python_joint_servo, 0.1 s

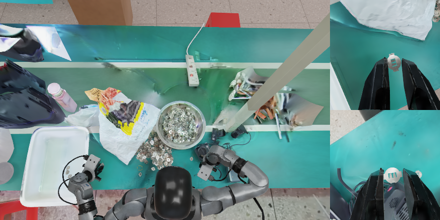R joints -59 -85 68 -30 3 -18 70, 143 -153 104, -26 15 -95, 46 89 1, 21. L joints 42 53 59 -22 -24 45 -67, 134 339 120, 52 -27 -81, -39 -92 6, 16. Camera 26 46 1149, 37 0 -93, 4 -100 2
right.servo_j([-1.034, -1.478, 1.185, -0.518, 0.050, -0.312, 1.229])
right.gripper.move(0.021)
left.servo_j([0.737, 0.920, 1.033, -0.390, -0.413, 0.790, -1.168])
left.gripper.move(0.016)

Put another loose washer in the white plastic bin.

right.servo_j([-1.018, -1.672, 1.164, -0.318, 0.129, -0.440, 1.223])
right.gripper.move(0.000)
left.servo_j([0.692, 1.066, 1.104, -0.007, -0.314, 0.673, -1.186])
left.gripper.move(0.000)
